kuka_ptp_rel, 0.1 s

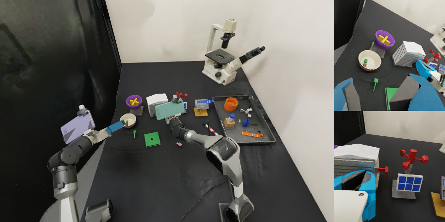R joints 38 117 -72 46 -29 101, 573 18 102, 89 28 -37, 29 -96 -2, 0. L joints 22 55 -61 -37 53 145, 331 259 268, 87 -16 -47, 9 -88 46, 126. Camera -112 -6 858, 66 1 -75, 1 -100 -1

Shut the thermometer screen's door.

R: PTP_REL {A1 0.04, A2 -0.01, A3 0.10, A4 -0.07, A5 -0.08, A6 0.07}
L: GRIP(126.5)
